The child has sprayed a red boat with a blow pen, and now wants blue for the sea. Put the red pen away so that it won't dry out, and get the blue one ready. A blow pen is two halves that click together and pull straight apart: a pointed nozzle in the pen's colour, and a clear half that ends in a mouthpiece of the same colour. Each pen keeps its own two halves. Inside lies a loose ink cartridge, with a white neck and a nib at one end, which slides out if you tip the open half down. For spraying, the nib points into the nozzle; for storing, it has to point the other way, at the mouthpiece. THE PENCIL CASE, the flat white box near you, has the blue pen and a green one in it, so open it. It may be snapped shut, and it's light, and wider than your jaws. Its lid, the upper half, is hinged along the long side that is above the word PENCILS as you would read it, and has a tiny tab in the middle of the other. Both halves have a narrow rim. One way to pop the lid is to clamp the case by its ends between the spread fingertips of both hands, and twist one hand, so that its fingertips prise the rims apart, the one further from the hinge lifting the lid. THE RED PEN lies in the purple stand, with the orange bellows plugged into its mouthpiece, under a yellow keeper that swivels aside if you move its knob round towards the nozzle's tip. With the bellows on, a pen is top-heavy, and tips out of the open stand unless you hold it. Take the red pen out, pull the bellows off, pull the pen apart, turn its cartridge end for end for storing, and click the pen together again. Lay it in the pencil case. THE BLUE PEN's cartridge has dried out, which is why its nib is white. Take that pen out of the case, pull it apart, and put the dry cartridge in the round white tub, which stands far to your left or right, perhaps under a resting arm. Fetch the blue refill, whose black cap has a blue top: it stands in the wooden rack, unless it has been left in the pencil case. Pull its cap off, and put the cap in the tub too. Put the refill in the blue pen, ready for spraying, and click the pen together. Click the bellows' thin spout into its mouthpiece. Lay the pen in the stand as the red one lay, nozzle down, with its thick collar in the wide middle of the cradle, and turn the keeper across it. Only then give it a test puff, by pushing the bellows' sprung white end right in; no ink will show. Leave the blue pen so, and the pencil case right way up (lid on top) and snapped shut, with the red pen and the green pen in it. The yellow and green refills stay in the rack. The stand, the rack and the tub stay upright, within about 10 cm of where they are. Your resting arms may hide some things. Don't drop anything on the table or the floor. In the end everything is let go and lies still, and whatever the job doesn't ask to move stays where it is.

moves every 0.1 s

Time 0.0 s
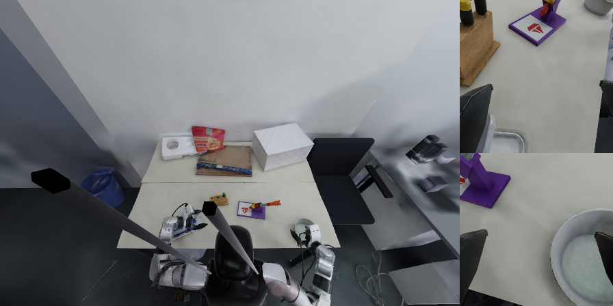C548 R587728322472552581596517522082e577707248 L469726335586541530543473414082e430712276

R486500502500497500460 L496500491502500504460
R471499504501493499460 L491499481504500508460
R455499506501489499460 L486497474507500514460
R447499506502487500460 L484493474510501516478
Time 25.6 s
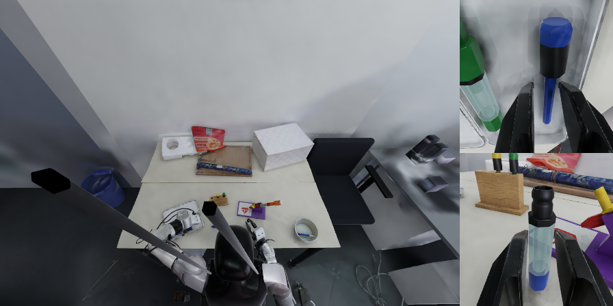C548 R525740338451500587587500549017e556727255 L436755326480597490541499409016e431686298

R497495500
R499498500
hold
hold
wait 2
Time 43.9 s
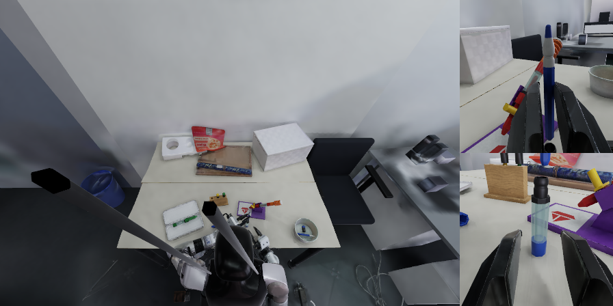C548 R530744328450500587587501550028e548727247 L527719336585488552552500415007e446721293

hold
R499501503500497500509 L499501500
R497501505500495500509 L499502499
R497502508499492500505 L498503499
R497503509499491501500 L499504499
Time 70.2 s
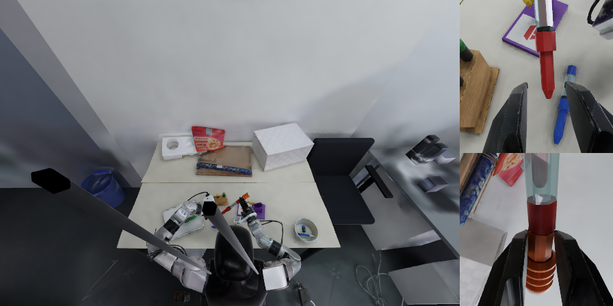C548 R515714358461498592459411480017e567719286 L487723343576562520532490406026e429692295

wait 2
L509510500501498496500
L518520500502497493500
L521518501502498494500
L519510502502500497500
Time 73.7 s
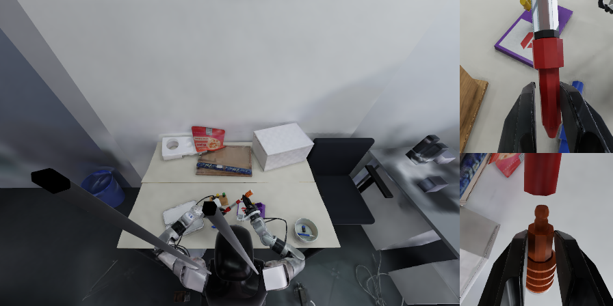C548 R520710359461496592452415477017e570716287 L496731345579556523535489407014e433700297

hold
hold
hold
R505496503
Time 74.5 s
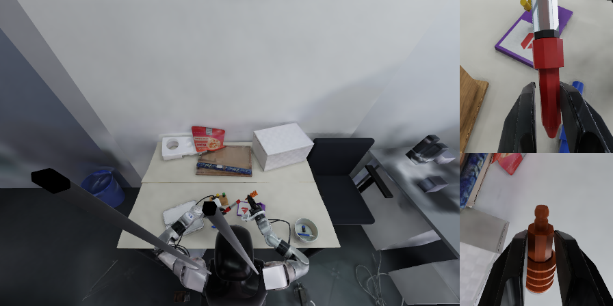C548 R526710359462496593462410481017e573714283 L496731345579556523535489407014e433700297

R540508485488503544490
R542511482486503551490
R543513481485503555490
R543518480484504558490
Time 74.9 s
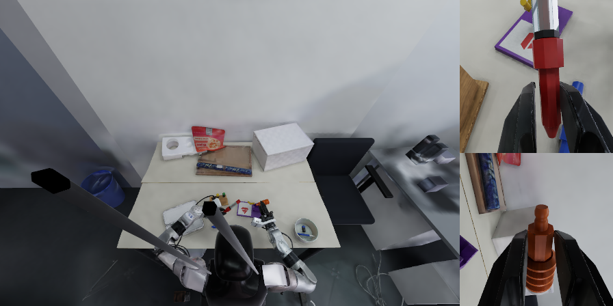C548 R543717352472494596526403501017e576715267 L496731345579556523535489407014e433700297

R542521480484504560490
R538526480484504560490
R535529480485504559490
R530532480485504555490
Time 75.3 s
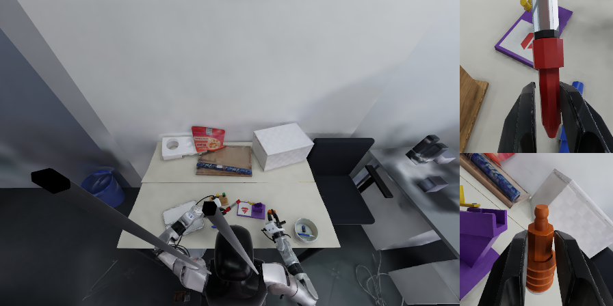C548 R557727345481497598582445514017e573716257 L496731345579556523535489407014e433700297

R526534480486504552490
R520532482488503545490
R517531484489503539490
R510521489492501524490
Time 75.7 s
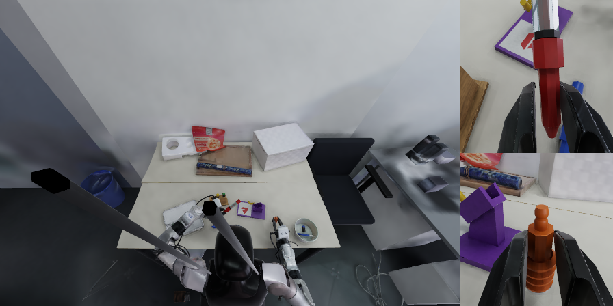C548 R564737340486501599599494514017e570719254 L496731345579556523535489407014e433700297

R503512493495500511490
R499506495498499504490
R498505495
R499505495
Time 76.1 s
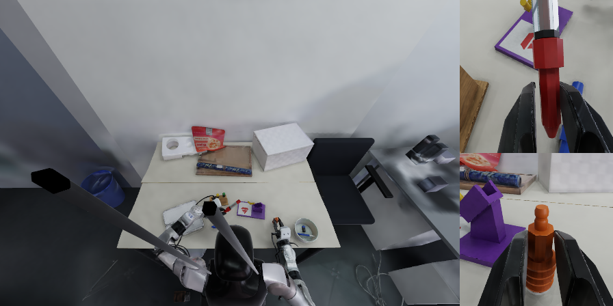C548 R565738340486502599599500514017e569719254 L496731345579556523535489407014e433700297

R498505496
R499504497
R499503498
R500502499
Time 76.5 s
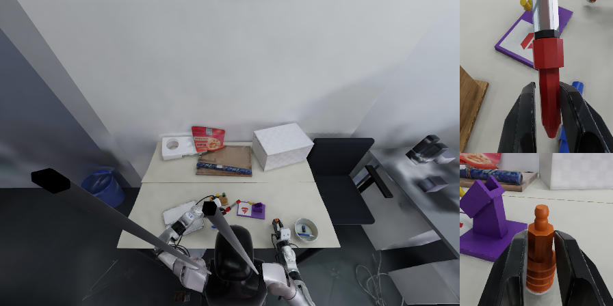C548 R564739339486503599599501514017e569719253 L496731345579556523535489407014e433700297

R500501499
hold
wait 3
R500505500
R500511500
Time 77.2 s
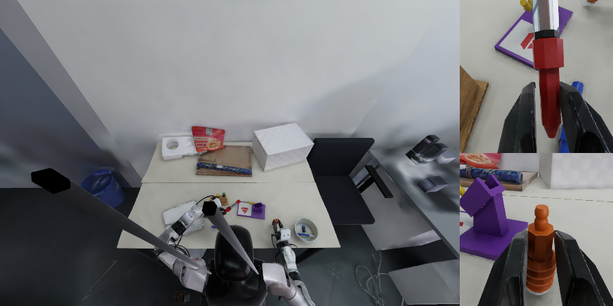C548 R564741338486503599599502514017e569719253 L496731345579556523535489407014e433700297

R500511501
R499508500
R498505500
R498505500
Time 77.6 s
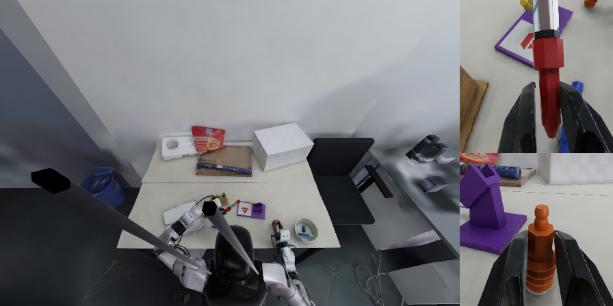C548 R565743338487503599599503513017e567721254 L496731345579556523535489407014e433700297

R499503501
R499502501
R499502500
R499502500
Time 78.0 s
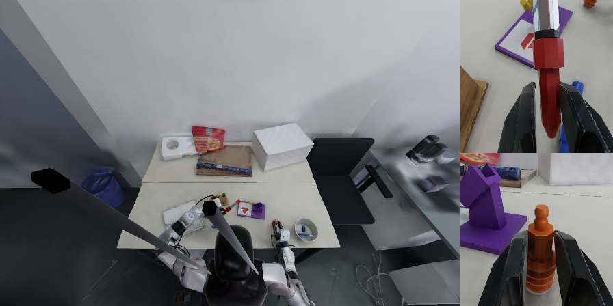C548 R565743338486502599599502514017e567721254 L496731345579556523535489407014e433700297

R498502500
R499501500
hold
hold
hold
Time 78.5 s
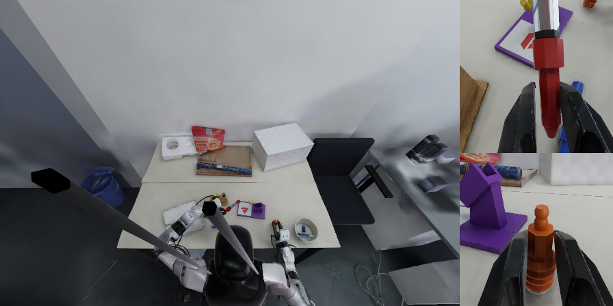C548 R564744338486502599599502514017e567721254 L496731345579556523535489407014e433700297

hold
hold
R499500500500500500521
R500500500500500500521
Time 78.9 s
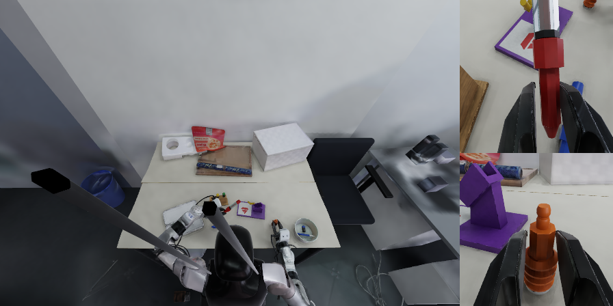C548 R564744338486503599599502514027e567721254 L496731345579556523535489407014e433700297

R501500491500500500516
R503498482
R505495471
R506493466
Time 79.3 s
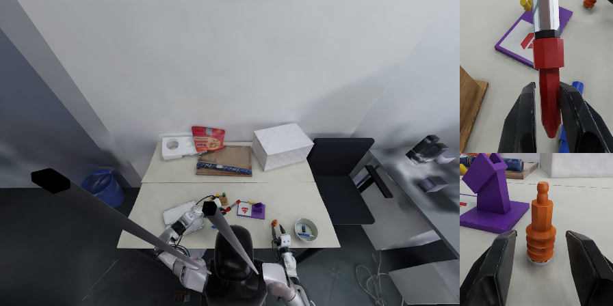C548 R565745331485505599599502515036e566719249 L496731345579556523535489407014e433700297

R505491473504500500500
R504493482504501501500
R495486487507500489500
R488481486509500478500
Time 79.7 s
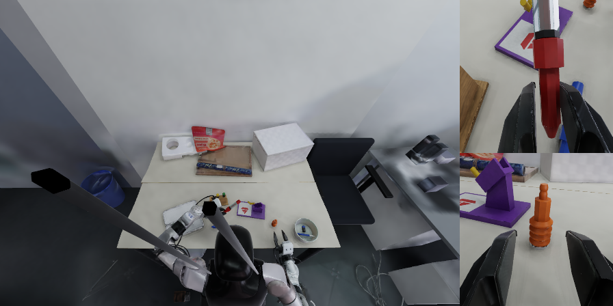C548 R565743324485503599599499515036e565717244 L496731345579556523535489407014e433700297

R475473486513497464500
R469468489516496457500
R460467493518495450500
R455469498518495445500
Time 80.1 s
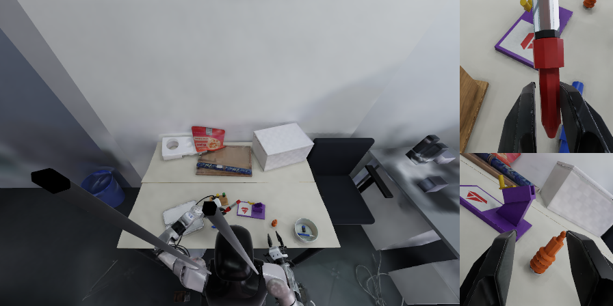C548 R555734320481495598586451514036e561715237 L496731345579556523535489407014e433700297

R450472507519495442500
R447474513519495440500
R443478523520496441500
R440481528519496442500
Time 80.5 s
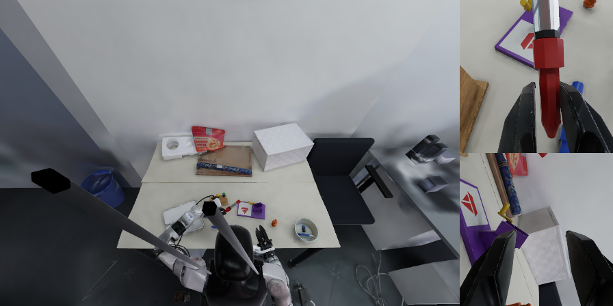C548 R534724326469491595523403499036e551720239 L496731345579556523535489407014e433700297

R440487534517496446500
R441490536515496450500
R446495535513497458500
R450500532510497463500
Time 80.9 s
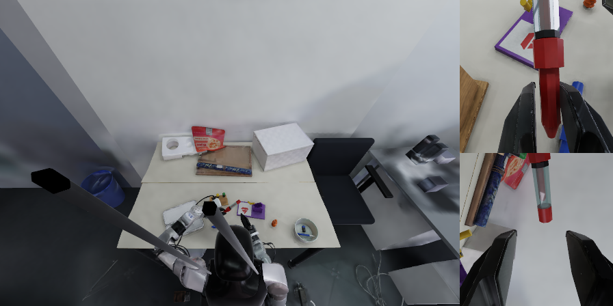C548 R514720340460495592464409480036e547729254 L496731345579556523535489407014e433700297

R468503517505498478500
R485505503501500493500
R495505497497501503500
R496499499
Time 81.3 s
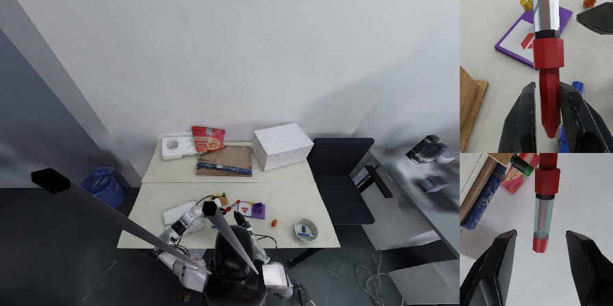C548 R509722342460499591452415478036e556729265 L496731345579556523535489407014e433700297

R496498499
R496497499
R496498499
R498498500
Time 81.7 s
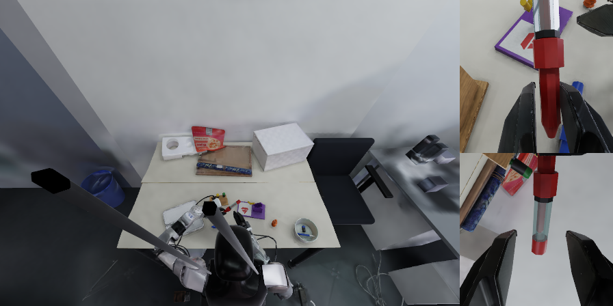C548 R509722342459499591453415477036e556729265 L496731345579556523535489407014e433700297

hold
hold
hold
hold
R496499510500500501500
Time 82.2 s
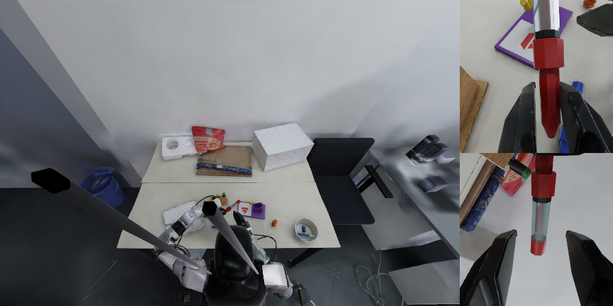C548 R508721343458498591454415477036e556729266 L496731345579556523535489407014e433700297

R493498520499500503500
R493502523
R494505519497500500500e500498524
R495506516e503496522
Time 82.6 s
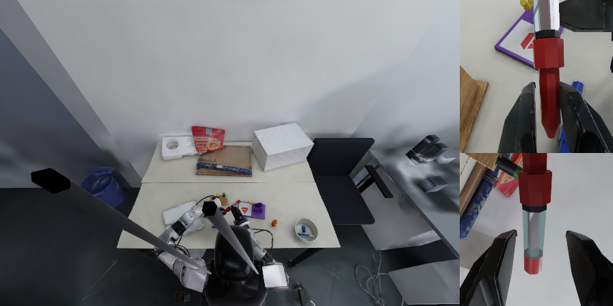C548 R505720349458497591456413476036e554730273 L496731345579556523535489407014e433700297

R494504515
R498506510
R500504505
R501503502
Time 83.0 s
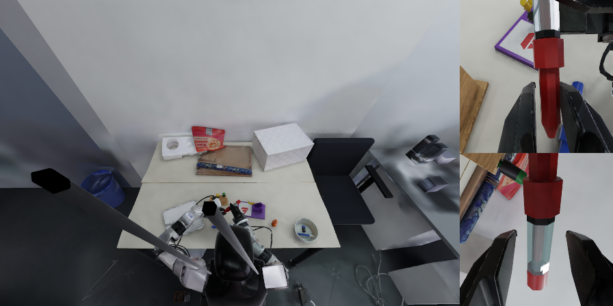C548 R504721352457498590455414477036e554729277 L496731345579556523535489407014e433700297

R501501502
R501501502
hold
hold
hold
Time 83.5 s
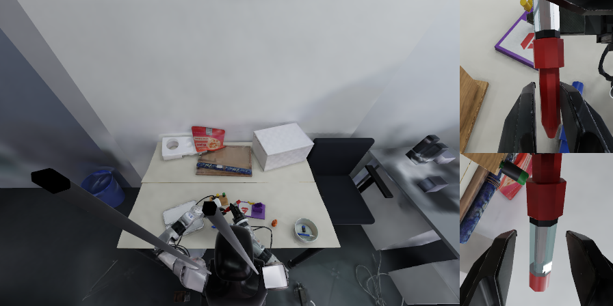C548 R504721353458499591455413478036e554729278 L496731345579556523535489407014e433700297

hold
R501500500500501500465
R500500500500500500465
R500500500500500500479
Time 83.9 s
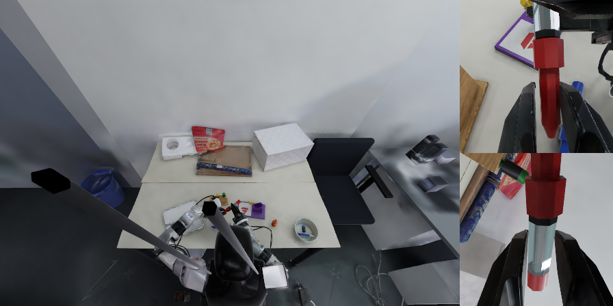C548 R504721353458499591455413478017e554729278 L496731345579556523535489407014e433700297

R500501500500500500484
R504498502500500499484e511494509
R507496503500500500484e515492511
R509494504
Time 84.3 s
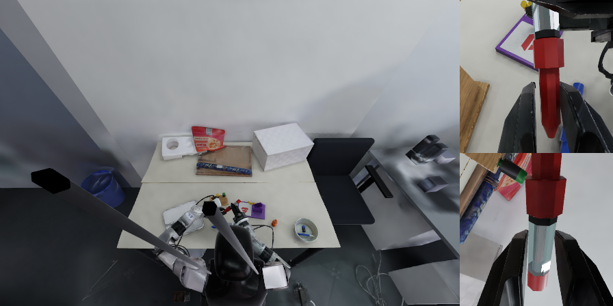C548 R504721353456499590455414477017e557727280 L496731345580556524535490407014e433700297

R513494505
R522487510
R531481514 L498501500
R539476518501504501490 L497502500
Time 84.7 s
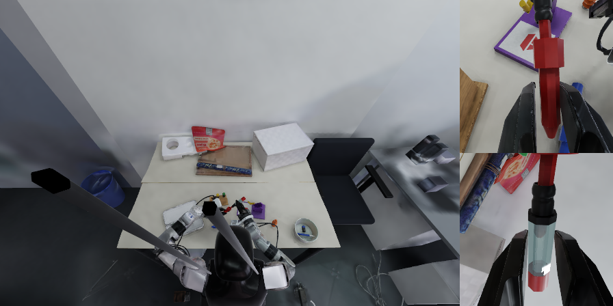C548 R512717356458499591455413479017e562724282 L496731345580556523535489407014e433700297

R530477514
R521481510
R515485507
R508496490497500512490
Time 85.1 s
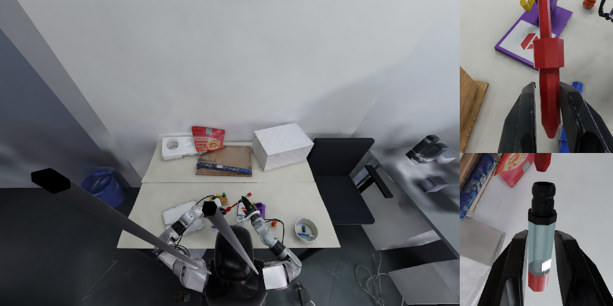C548 R519713359458500591457412480017e567721281 L496731345579556523535489407014e433700297

R506505475492501522490
R506512462487502535490
R507511458485502541490
R511514459483502547490
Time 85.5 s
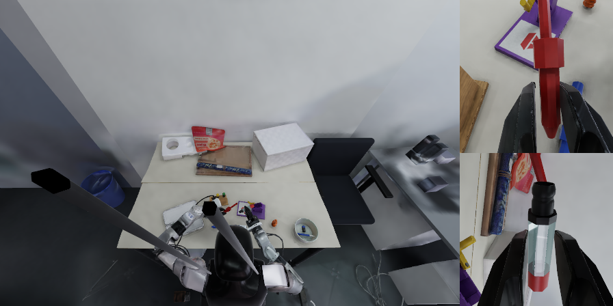C548 R522720345460500592496400499017e566724266 L496731345579556523535489407014e433700297

R512515461482501551490
R515519468480501554490
R517520472479501557490
R522522482479501557490
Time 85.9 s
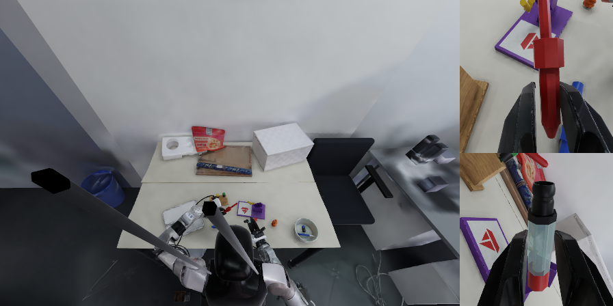C548 R527728334463499593556420522017e565721252 L496731345579556523535489407014e433700297

R526524488478502556490
R529522497479502552490
R531522502480502549490
R530520507483502542490
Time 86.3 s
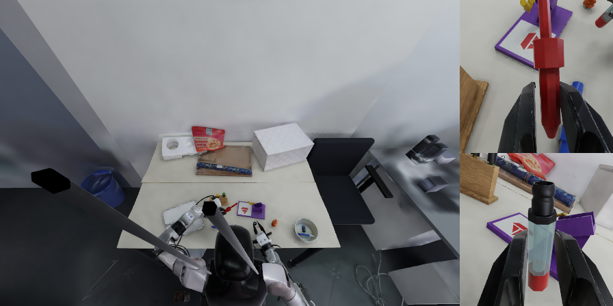C548 R536737333464500593590474535017e566720251 L496731345579556523535489407014e433700297

R528518509485502537490
R519511505490502522490
R511506501495502510490
R505502498499501503490
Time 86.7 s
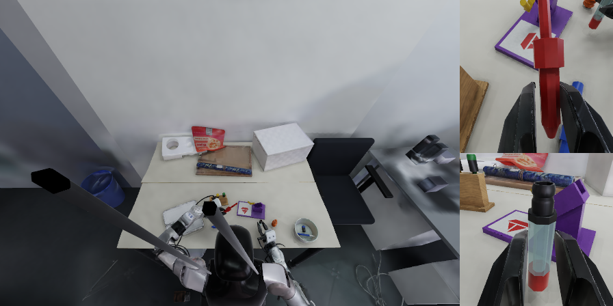C548 R541740336465501594594501535017e566721253 L496731345579556523535489407014e433700297

R504502498
R503501498
R502500499
R502501499
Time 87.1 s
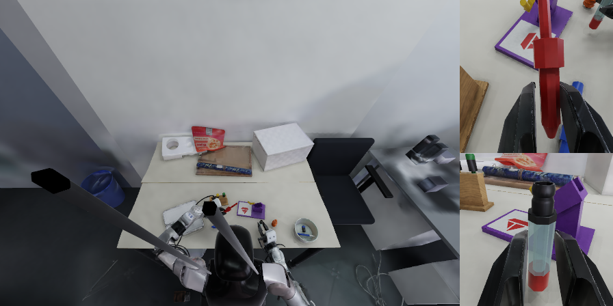C548 R542740335465501594594502535017e566721253 L496731345579556523535489407014e433700297

hold
hold
hold
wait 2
R500508500501500500490
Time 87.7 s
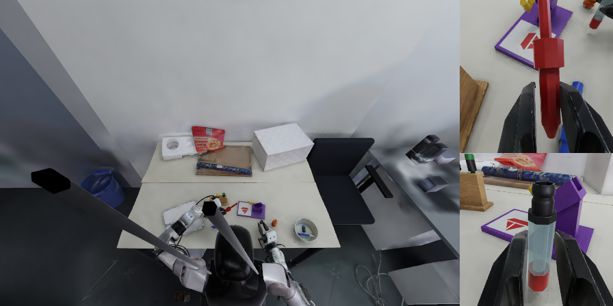C548 R542741335466500594594502534017e566721253 L496731345579556523535489407014e433700297

R500515500502500500490
R499515500
R498510499
R497506499
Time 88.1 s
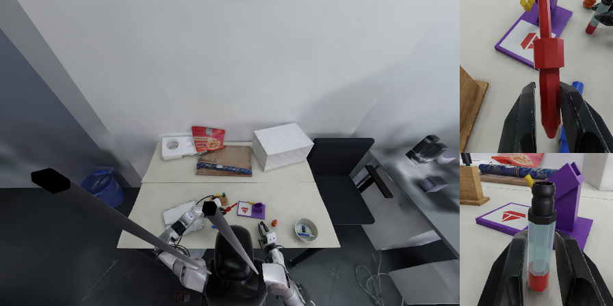C548 R543745335467499594594502533017e563724254 L496731345579556523535489407014e433700297

R497504499
R496503499
R496503499
R497503500
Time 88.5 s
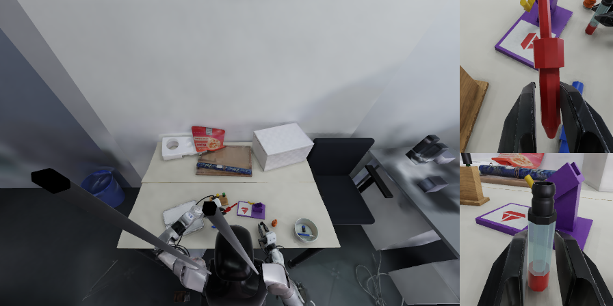C548 R543745335467498594594502533017e563724254 L496731345579556523535489407014e433700297

R496503500
R497503500
R497503499
R498502499
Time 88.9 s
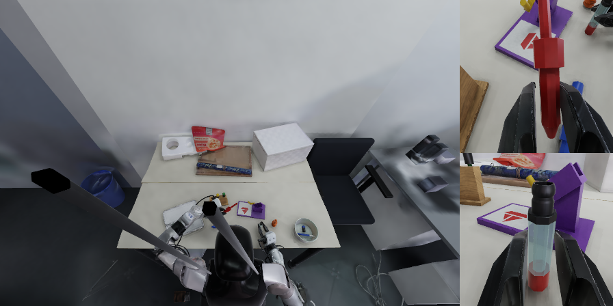C548 R543745335466498594594501534017e563724255 L496731345579556523535489407014e433700297

R499502499
R499502499
R499502500
R499502500
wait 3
R500501500500500500520 L511500502513500492490
R500500499500500500520 L521499504526499483490
R504498491501500500516 L529496505537499477490
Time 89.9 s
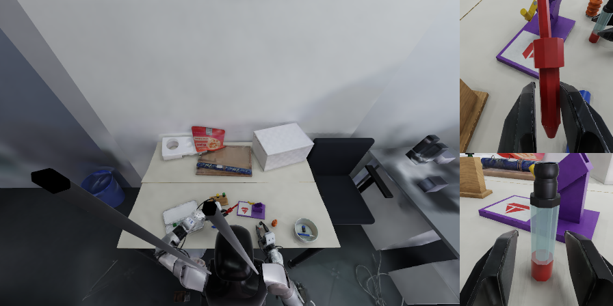C548 R542748334466502594594502534034e562724254 L500733345585542532535499407014e434706294

R508492485503500501500 L532489507541500475490
R512490475505500501500 L519491506528499485490
R516490469505501501500 L507495502514500494490
R514488475505501500500 L501498499504501500490
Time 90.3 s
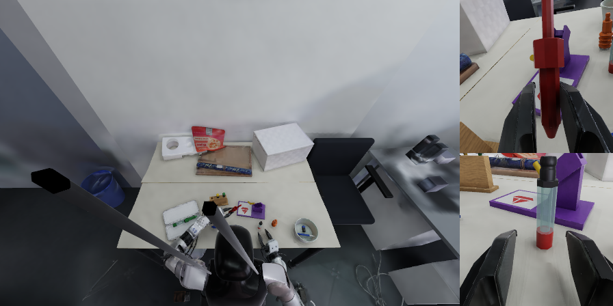C548 R544748326465501594594503535036e563721248 L506731347590515541538520410014e439716291

R511490484504501500500 L502500497
R499470487502498504500 L503500497
R488449485500495508500 L504500497
R476434488496491513500 L503500497
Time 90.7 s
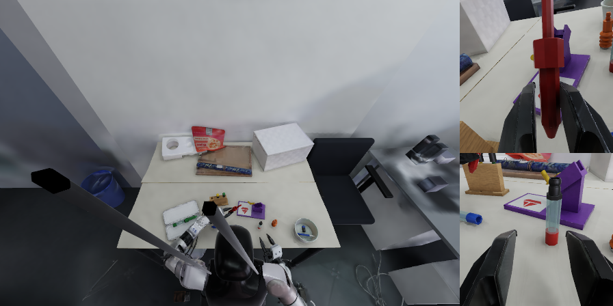C548 R543740317460504592592507539036e567713242 L506731347590515541538521410014e439716291

R468428496495490517500 L503500497
R464435510493489519500 L503500498
R462443521492488520500 L502500498
R464462536491488520500
